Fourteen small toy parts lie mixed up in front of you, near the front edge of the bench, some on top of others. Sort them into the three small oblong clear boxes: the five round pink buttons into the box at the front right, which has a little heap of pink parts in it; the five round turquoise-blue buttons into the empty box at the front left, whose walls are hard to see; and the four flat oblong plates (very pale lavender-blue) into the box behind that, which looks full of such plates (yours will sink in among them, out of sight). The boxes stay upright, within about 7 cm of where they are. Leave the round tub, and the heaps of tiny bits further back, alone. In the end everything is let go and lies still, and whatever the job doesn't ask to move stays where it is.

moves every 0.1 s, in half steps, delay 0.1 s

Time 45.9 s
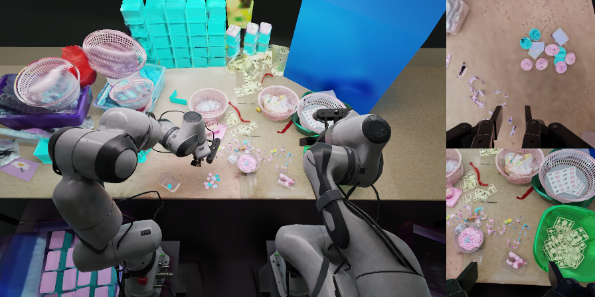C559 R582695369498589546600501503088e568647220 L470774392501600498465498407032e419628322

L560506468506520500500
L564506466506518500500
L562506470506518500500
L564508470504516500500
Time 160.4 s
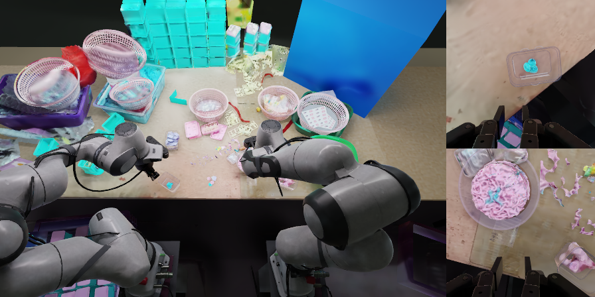C559 R539762372502600499595498531032e563619286 L416755365501600498574498433026e373632270

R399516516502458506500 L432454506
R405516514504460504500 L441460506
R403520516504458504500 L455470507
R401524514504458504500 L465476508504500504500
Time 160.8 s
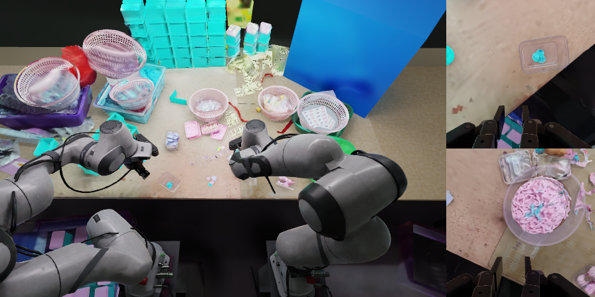C559 R525763373502600499588499548032e561620292 L408750365503600499574497433026e370637261

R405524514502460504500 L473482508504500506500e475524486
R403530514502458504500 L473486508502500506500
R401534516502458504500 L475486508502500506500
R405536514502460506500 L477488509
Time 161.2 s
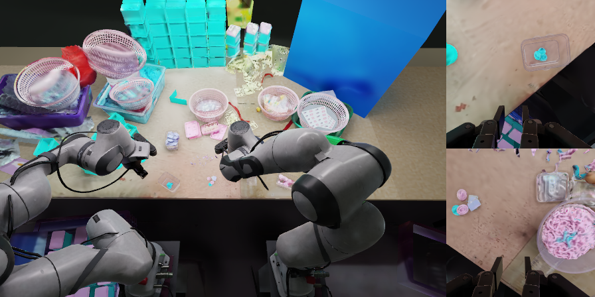C559 R512766374502600500577499564032e558621299 L407749365502600499574498432026e369638259

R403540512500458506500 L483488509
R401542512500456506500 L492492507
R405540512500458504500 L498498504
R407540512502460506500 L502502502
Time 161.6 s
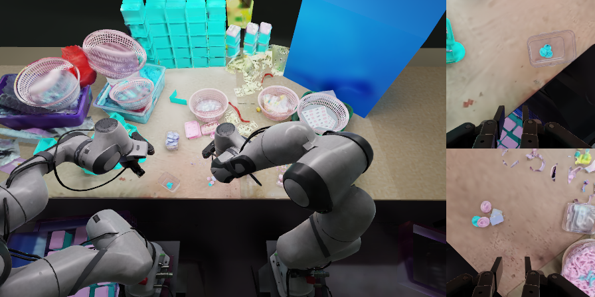C559 R500770375502600499563499578032e555624308 L404747366500600500573500432026e367640258

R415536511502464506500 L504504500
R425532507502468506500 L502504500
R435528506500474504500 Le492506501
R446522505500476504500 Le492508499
